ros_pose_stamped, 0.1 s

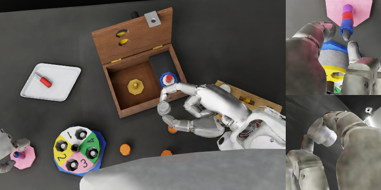R 348 -25 229, -1 95 -31, -100 0 5, 25, tips -46 -81 195, -45 -113 195, -22 -77 97, -3 -81 92, 17 -86 82. L 307 345 68, -3 -2 -100, 80 -59 -1, 25, tips -43 84 194, -41 116 194, -17 81 98, 1 83 91, 21 85 83. Camera 196 38 899, 27 -3 -96, -10 -99 0
right_pose: {position: {x: 0.3482, y: -0.0247, z: 0.2291}, orientation: {x: -0.562, y: 0.583, z: 0.428, w: 0.402}}
right_gripper: {position: 0.0253}
right_thumb: {thumb_x: -0.0462, thumb_y: -0.0810, thumb_z: 0.1949}
right_index: {index_x: -0.0448, index_y: -0.1131, index_z: 0.1951}
right_middle: {middle_x: -0.0220, middle_y: -0.0770, middle_z: 0.0966}
right_ring: {ring_x: -0.0027, ring_y: -0.0808, ring_z: 0.0915}
right_little: {little_x: 0.0170, little_y: -0.0862, little_z: 0.0825}
left_pose: {position: {x: 0.3074, y: 0.3446, z: 0.0675}, orientation: {x: 0.892, y: 0.451, z: -0.019, w: 0.003}}
left_gripper: {position: 0.0253}
left_thumb: {thumb_x: -0.0427, thumb_y: 0.0843, thumb_z: 0.1938}
left_index: {index_x: -0.0409, index_y: 0.1164, index_z: 0.1937}
left_middle: {middle_x: -0.0175, middle_y: 0.0806, middle_z: 0.0982}
left_ring: {ring_x: 0.0010, ring_y: 0.0826, ring_z: 0.0913}
left_little: {little_x: 0.0213, little_y: 0.0849, little_z: 0.0834}

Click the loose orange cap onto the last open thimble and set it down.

right_pose: {position: {x: 0.3479, y: -0.0246, z: 0.2290}, orientation: {x: -0.561, y: 0.584, z: 0.428, w: 0.401}}
right_gripper: {position: 0.0000}
right_thumb: {thumb_x: -0.0463, thumb_y: -0.0810, thumb_z: 0.1950}
right_index: {index_x: -0.0448, index_y: -0.1130, index_z: 0.1950}
right_ring: {ring_x: -0.0028, ring_y: -0.0808, ring_z: 0.0914}
left_pose: {position: {x: 0.3081, y: 0.3447, z: 0.0910}, orientation: {x: 0.892, y: 0.452, z: -0.017, w: 0.002}}
left_gripper: {position: 0.0280}
left_thumb: {thumb_x: -0.0422, thumb_y: 0.0851, thumb_z: 0.1934}
left_index: {index_x: -0.0406, index_y: 0.1157, index_z: 0.1934}
left_middle: {middle_x: -0.0175, middle_y: 0.0806, middle_z: 0.0981}
